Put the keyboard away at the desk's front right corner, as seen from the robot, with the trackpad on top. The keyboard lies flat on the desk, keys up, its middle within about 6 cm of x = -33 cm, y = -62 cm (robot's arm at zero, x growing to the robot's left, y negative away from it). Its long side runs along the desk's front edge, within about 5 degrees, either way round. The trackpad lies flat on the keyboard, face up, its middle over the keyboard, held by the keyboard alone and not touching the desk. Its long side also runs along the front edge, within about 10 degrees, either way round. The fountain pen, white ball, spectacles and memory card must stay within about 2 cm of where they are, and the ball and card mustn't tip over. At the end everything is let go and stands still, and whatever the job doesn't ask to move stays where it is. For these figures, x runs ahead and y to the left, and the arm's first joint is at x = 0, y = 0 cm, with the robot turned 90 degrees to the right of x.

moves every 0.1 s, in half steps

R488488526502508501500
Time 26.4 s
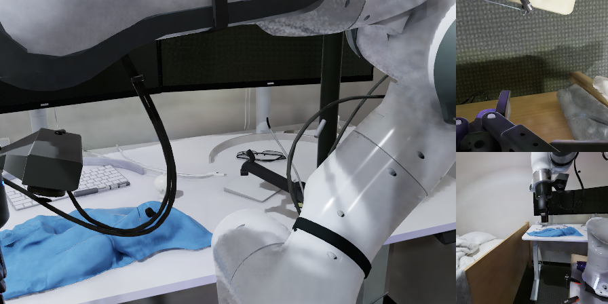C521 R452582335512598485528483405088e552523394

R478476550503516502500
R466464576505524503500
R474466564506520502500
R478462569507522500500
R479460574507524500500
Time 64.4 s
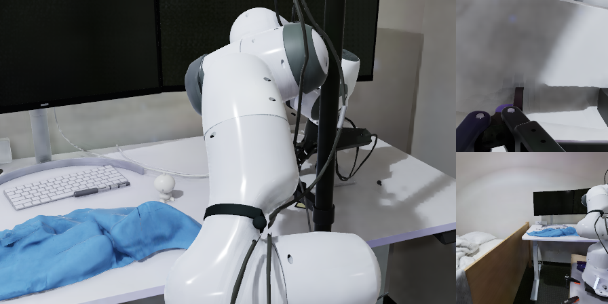C521 R548640574484594531411500455066e509545451

R527520458480508490500
R527520458480508490500
R527520458480508490500
R528518459480510490500
R528516459482510491500
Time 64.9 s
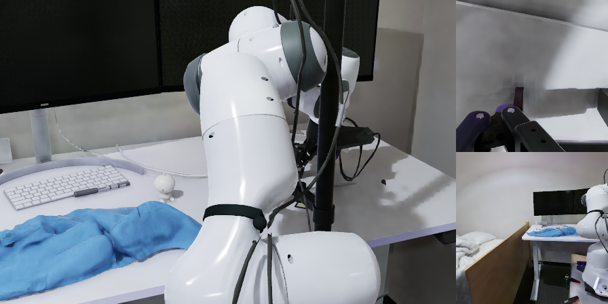C521 R549640570487596526410500455066e508545450

R528516459482510491500
R525514461482508491500
R522514469484508492500
R519514474486508491500
R517514477488508492500
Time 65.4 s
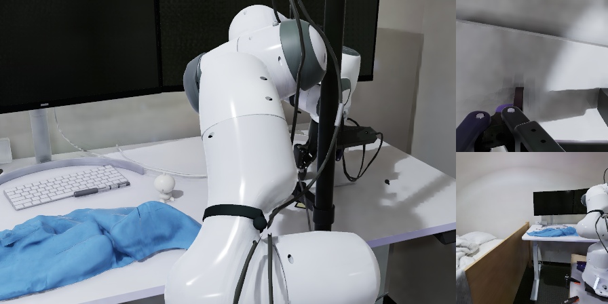C521 R551640568488597523410499456066e508544450

R517514480490508494500
R517514480490508494500
R515514484492506495500
R512512489493504496500
R510512492495504497500
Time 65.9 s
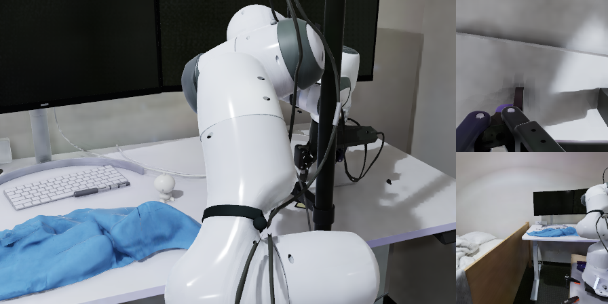C521 R552640566490597520409499458066e507544450

R508512495495504497500
R507512497
R508512498
R507512500
R506512502
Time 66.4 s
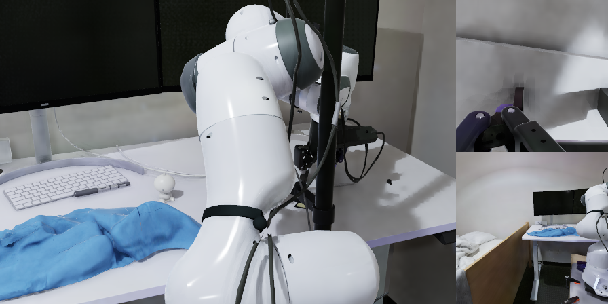C521 R552641565491598519409499459066e507544450

R506512502
R506512502
R506512502
R506512502
R506512502
R506512502
R503492499
R499472497
R488468526504504500500
R475462558512510503500
R464460591520512506500
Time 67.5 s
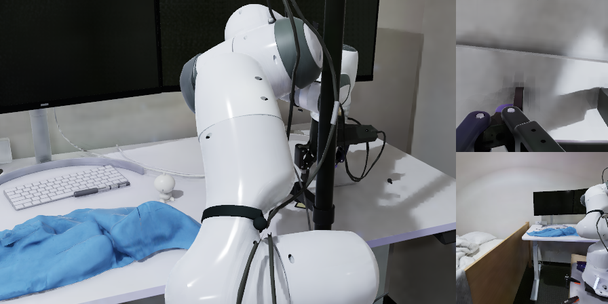C521 R552639565492598518407499462066e507544450

R457462617526514507500
R460470615526512507500
R466480613525512506500
R474486609523512505500
R478486602523510505500
